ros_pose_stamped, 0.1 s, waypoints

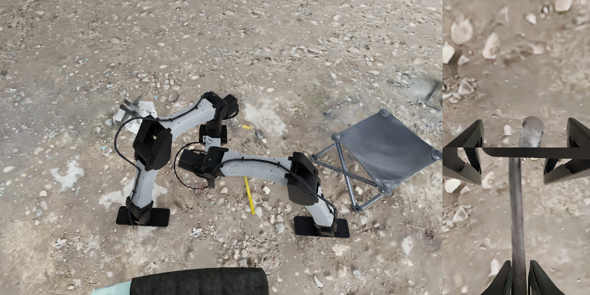R 204 82 116, 57 2 -82, 6 -100 1, 14. L 293 91 92, -5 7 -100, 7 -100 -7, 63. Camera -180 25 936, 48 3 -88, 6 -100 0
right_pose: {position: {x: 0.2036, y: 0.0816, z: 0.1159}, orientation: {x: -0.954, y: -0.030, z: -0.298, w: 0.002}}
right_gripper: {position: 0.0142}
left_pose: {position: {x: 0.2932, y: 0.0910, z: 0.0920}, orientation: {x: -0.999, y: -0.034, z: 0.022, w: 0.033}}
left_gripper: {position: 0.0629}

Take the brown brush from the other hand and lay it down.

right_pose: {position: {x: 0.2038, y: 0.0813, z: 0.1157}, orientation: {x: -0.955, y: -0.032, z: -0.295, w: 0.004}}
right_gripper: {position: 0.0000}
left_pose: {position: {x: 0.2936, y: 0.0830, z: 0.1080}, orientation: {x: -0.999, y: -0.034, z: 0.003, w: 0.007}}
left_gripper: {position: 0.0621}
